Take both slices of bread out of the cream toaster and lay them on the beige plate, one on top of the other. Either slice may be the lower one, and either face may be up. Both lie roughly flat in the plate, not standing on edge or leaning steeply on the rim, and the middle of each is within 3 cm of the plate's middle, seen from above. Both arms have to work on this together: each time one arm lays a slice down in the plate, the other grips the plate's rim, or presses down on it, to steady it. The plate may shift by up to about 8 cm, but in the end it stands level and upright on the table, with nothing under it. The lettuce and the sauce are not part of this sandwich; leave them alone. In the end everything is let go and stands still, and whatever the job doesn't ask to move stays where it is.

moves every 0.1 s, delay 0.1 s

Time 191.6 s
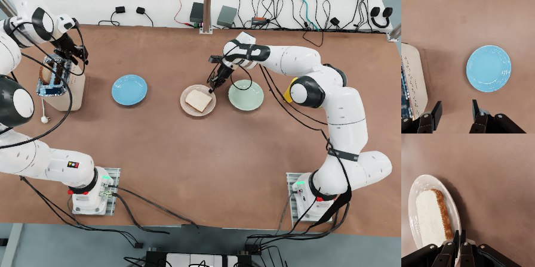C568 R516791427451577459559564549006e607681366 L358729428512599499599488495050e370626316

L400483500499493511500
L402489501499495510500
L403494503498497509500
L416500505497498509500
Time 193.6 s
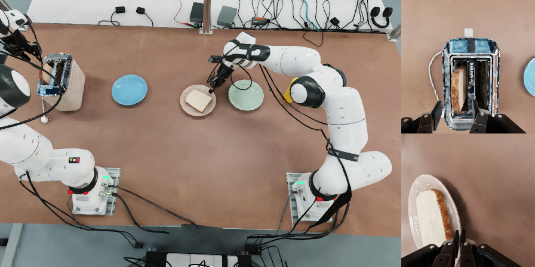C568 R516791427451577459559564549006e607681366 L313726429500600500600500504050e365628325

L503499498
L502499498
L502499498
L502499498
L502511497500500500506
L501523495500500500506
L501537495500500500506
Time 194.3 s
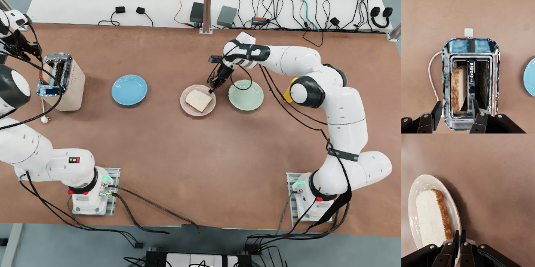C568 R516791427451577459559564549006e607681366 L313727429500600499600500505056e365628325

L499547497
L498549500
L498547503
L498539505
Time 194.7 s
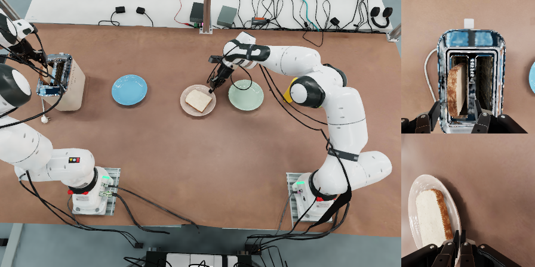C568 R517791427451577459559564549006e607681366 L314738426500600498600500505056e364629327

L498531507
L498521507
L499514507
L499509507
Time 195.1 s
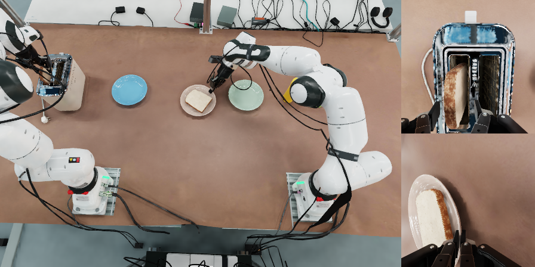C568 R517791427451577459559564549006e607681366 L313744426499600497600502505056e364630330

L499508507503500498500
L499508507503500498500
L500508506503500498500
L500508505
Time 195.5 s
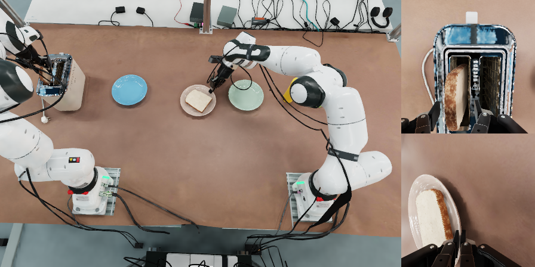C568 R517791427451577459559564549006e607681366 L313745427499600499600501506056e364630330

L500506504
L500504502
hold
hold
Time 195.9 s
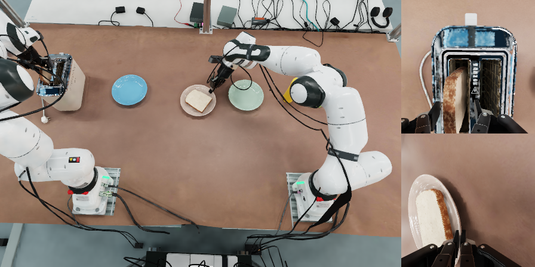C568 R517791427451577459559564549006e607681366 L313747428500600500600500505056e364630331

L500498501
L500498501
L500498500
L500498500
L500498500
L500498500
L500498500
L500498500
L500498500500500500460
L500498500500500500460
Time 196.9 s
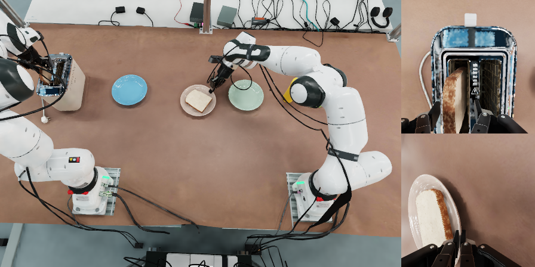C568 R517791427451577459559564549006e607681366 L313747428500600500600500505055e364630331

L500498500500500500460
L500498500499500500462
L500499499499500500477
L500500499499500500483
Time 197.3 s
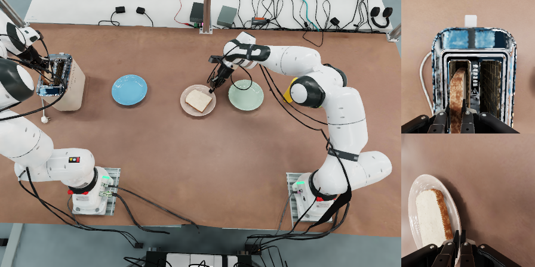C568 R517791427451577459559564549006e607681366 L313746429500600501600500505017e364630331

L501500498499500500484
L501500498499500500484
hold
hold
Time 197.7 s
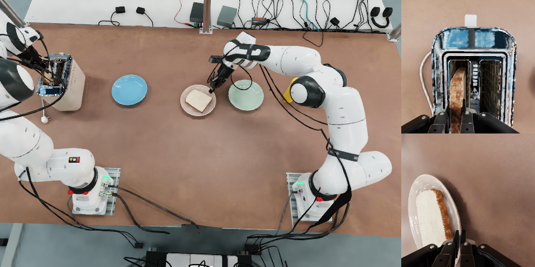C568 R517791427451577459559564549006e607681366 L313746428500600500600500505016e364630331

hold
hold
L500485500
L500471500
L499450500
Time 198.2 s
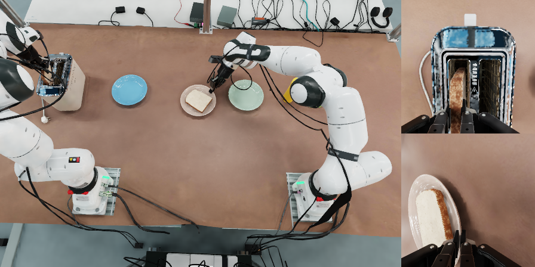C568 R517791427451577459559564549006e607681366 L313744428501600499600499505016e364630330

L499434499
L498424498
L498421497
L503424497500498503490
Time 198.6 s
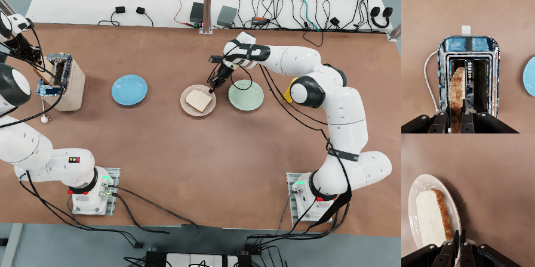C568 R517791427451577459559564549006e607681366 L314724429503600500600497503016e365628325

L509427499499498503490
L533449502498501498490
L555468505496505493490
L575496508495506489490
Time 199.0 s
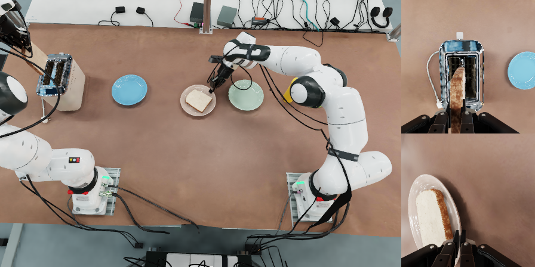C568 R517791427451577459559564549006e607681366 L321705427506600499600494501016e366627320

L587515511495507486490
L590526511496506485490
L590532510495506484490
L589535509495506484490
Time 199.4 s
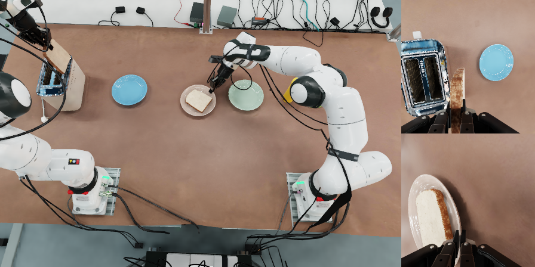C568 R517791427451577459559564549006e607681366 L348707429521598493597478491016e368627321

L588535509495506484490
L588535509495507484490
L588534509495507484490
L588534509496508484490
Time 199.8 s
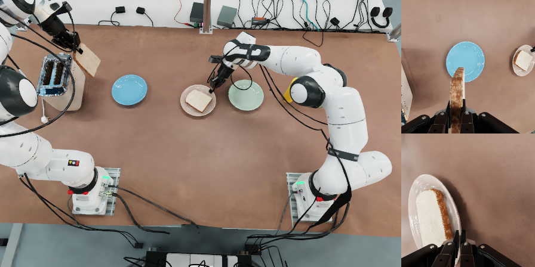C568 R517791427451577459559564549006e607681366 L376715430536592485591462486016e371628325

L587534509496508484490
L587535509496508484490
L587535510496508484490
L586535512496508484490
